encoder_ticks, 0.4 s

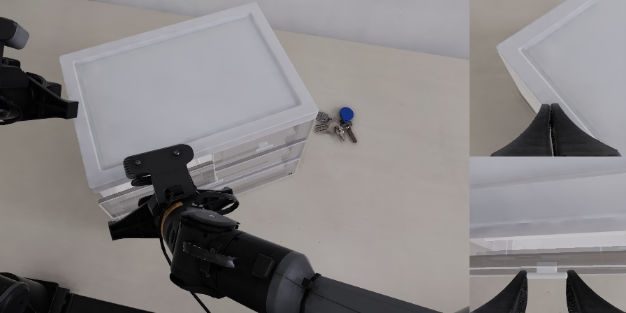R joints 82 95 -66 -31 34 65, 178 93 178, 42 45 -79, 54 -82 -17, 28. L joints -10 56 -54 0 52 -1, 266 263 282, 64 -7 -77, -10 -99 1, 0. Camera 12 -49 708, 44 9 -89, 21 -98 0
2983,3128,1298,1697,2439,2787,28,1935,2685,1437,2042,2642,2033,0

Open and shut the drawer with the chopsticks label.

3079,3032,1379,1744,2530,2836,17,1935,2685,1437,2042,2642,2033,0
